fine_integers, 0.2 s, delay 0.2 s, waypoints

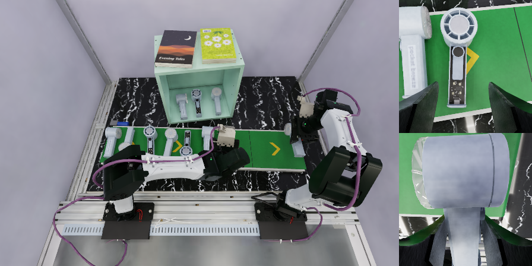R 268 -391 131, 27 4 -96, -4 -100 -5, 38. L 231 -84 123, 84 -20 -50, -19 -98 7, 57. Camera -117 8 853, 51 1 -86, 1 -100 -1
26774,-39146,13115,-30677,724,-4192,3779,23070,-8405,12341,25840,-1949,14771,5742

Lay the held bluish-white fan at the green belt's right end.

27654,-41140,10371,-31104,674,-4433,0,23153,-7707,10336,25782,-2577,16035,5814
